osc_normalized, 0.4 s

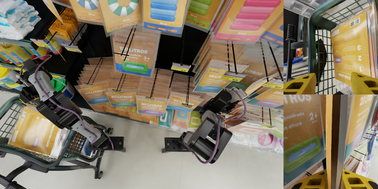R 242 -514 1029, 38 -91 -16, -92 -40 5, 13. L 193 607 1070, -43 70 -57, 69 -16 -71, 42. Camera -78 4 1736, 42 2 -91, 2 -100 -1

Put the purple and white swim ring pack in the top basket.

[-0.027, 0.005, 0.049, -0.004, 0.006, -0.003, 1.00, 0.124, -0.185, 0.283, 0.085, -0.242, -0.195, 0.06]
